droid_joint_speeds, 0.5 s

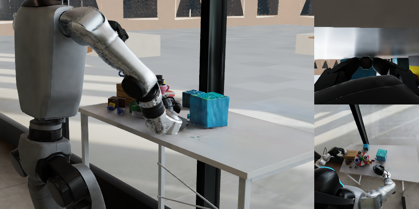R joints -36 -35 92 48 -67 45 -70, 331 -140 16, 86 0 -51, 1 100 1, 22, tips -25 64 124, -24 93 117, -53 38 50. L joints -35 77 -32 -4 -16 1 -8, 326 166 209, -7 -60 -80, 85 -45 27, 16, tips 20 71 120, 21 91 122, 50 39 48. Camera -589 -1060 372, 65 72 -22, 74 -67 1

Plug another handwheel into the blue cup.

[-0.02, -0.19, 0.06, -0.36, -0.09, 0.09, 0.20, 1.00, 0.000, 0.000, 0.000, 0.000, 0.000, 0.000, 0.000, 0.000, 0.000, 0.00, 0.00, 0.00, 0.00, 0.00, 0.00, 0.00, 0.76, 0.000, 0.000, 0.000, 0.000, 0.000, 0.000, 0.000, 0.000, 0.000]
